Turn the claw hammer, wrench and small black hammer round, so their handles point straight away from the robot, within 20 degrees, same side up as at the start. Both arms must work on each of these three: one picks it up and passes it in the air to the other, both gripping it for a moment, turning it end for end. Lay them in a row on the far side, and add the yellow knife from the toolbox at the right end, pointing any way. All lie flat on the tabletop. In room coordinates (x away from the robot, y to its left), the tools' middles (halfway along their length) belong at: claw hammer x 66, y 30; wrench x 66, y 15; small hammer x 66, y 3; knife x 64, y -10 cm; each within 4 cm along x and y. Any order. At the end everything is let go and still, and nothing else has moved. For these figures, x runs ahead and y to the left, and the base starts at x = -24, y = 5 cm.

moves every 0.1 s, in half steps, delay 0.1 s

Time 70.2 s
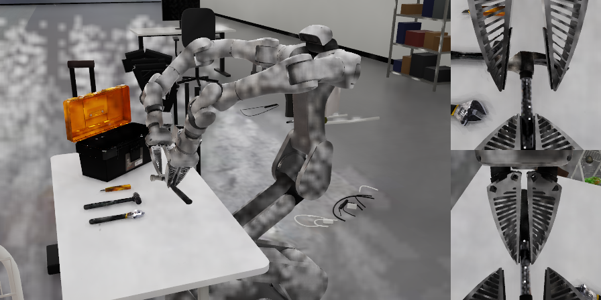C521 R449677659523569432414482453044e479596784 L453683651465589531586517548013e553563606 E500530

R501514494
R499514493
R499516493
R499514493
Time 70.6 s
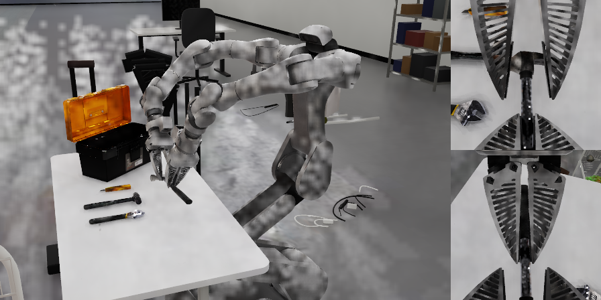C521 R449681658523569432414483453044e478597782 L453683651465589531586517548013e553563606 E500530

R500510496
R500510496
R498512495
R498510495
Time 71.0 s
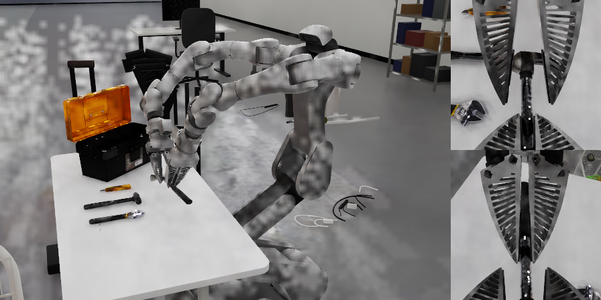C521 R449683657523569432414483453044e478598781 L453683651465589531586517548013e553563606 E500530

R499504497500500500460
R498500499500500500460
R498500499500500500475
R500500500500500500488
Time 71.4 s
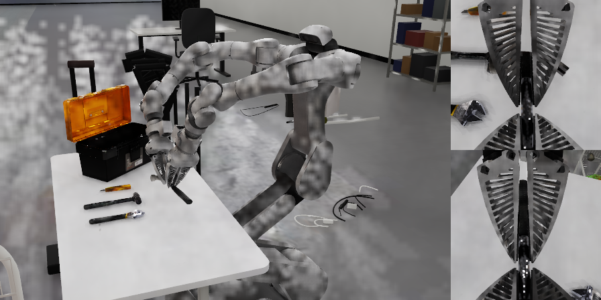C521 R449684656523569432414482453013e478599780 L453683651466589531586517547013e553563606 E500530

R500500500500500500488
R499500502500500500488
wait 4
L500500500500500500533
L500500500500500500533
L500500500500500500528
L502502501500500500506
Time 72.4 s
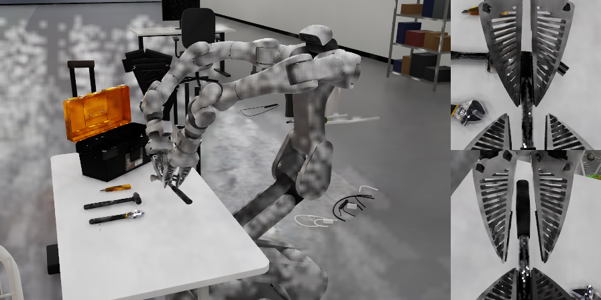C521 R449684656523569432414482453013e478599780 L453683651465589531586517547042e553563606 E500530

hold
hold
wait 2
L511474492
L521448482
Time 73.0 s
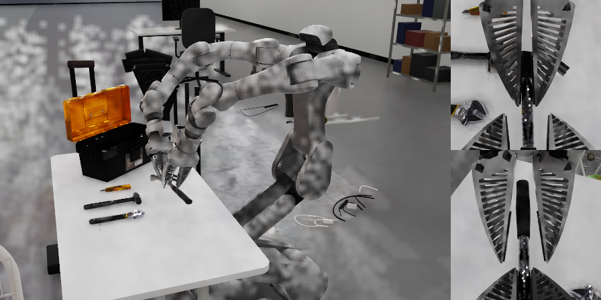C521 R449684656523569432414482453013e478599780 L453683650465588531586517547044e554563605 E500530

L524438474
R493504476499516497490 L522464460501494498500
R484510450498532495490 L524490449503492499500
R486514439498540495490 L527504444504490497500
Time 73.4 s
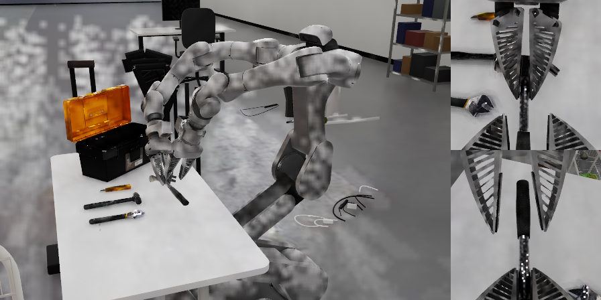C521 R447684653519568430410483460013e478599780 L457674645464588531586517549044e560558602 E500530

R487514438500540496490 L523500446505492498500
R490516440501538494490 L520498447504492500500e539514471
R492516441501538494490 L520500447504492500500e539516471
R494518444501538494490 L524506452505490498500
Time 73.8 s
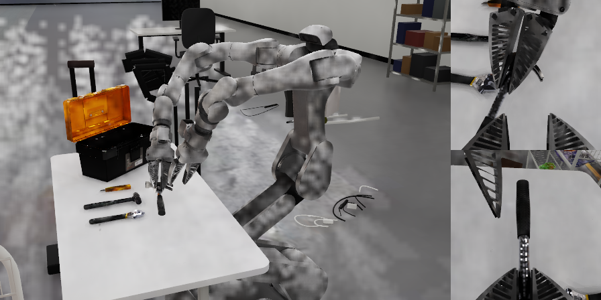C521 R442686641499567426402486488013e477600777 L461674634463587531583516554044e567559597 E500530

R496518445500538496490 L524508454504490497500
R497518448500538496490e499536456 L522506457503492499500
R500518450501536494490e501540453 L520502461504492500500
R504526459502536492490 L517500461504492500500
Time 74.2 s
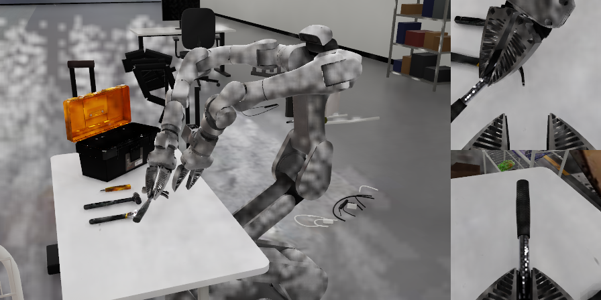C521 R438687629480566428402488517013e476605769 L465675626461587531579514560044e573561594 E500530

R502526460501538494490 L517500461505492498500
R498518458498538495490 L516500463504492500500
R503516458498536495490 L514500462504490500500
R501512457498538495490 L513500464504490500500
